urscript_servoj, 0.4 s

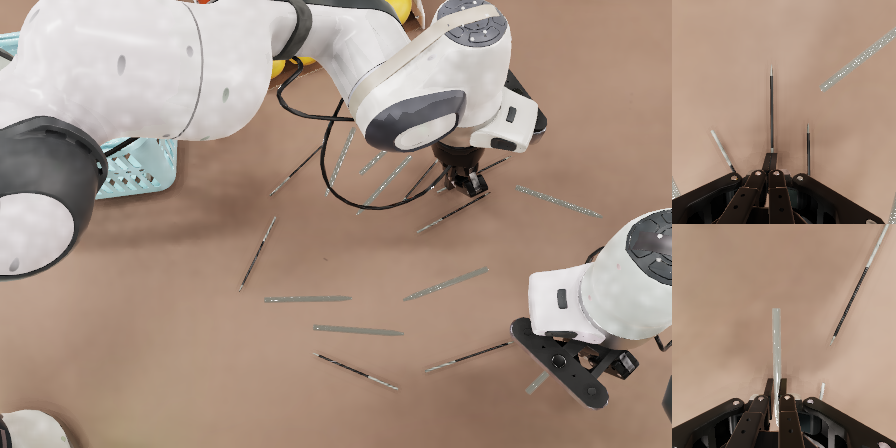R joints 29 11 25 -157 -18 167 -64, 200 -198 16, 0 0 -100, 70 72 0, 8. L joints -41 53 -16 -81 18 132 -2, 442 -41 14, 1 0 -100, -87 -50 -1, 2. Camera 7 -2 851, 39 14 -91, 8 -99 -12
servoj([0.5051, 0.1920, 0.4329, -2.7353, -0.3091, 2.9101, -1.1250]) # right
rq_move(232) # right
servoj([-0.7117, 0.9208, -0.2792, -1.4212, 0.3128, 2.2980, -0.0376]) # left
rq_move(249) # left

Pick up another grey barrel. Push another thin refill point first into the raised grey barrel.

servoj([0.3329, -0.0532, 0.6147, -2.7230, 0.3153, 2.6721, -1.6511]) # right
rq_move(255) # right
servoj([-0.6761, 0.7140, -0.3234, -1.5805, 0.3059, 2.2288, 0.0220]) # left
rq_move(251) # left
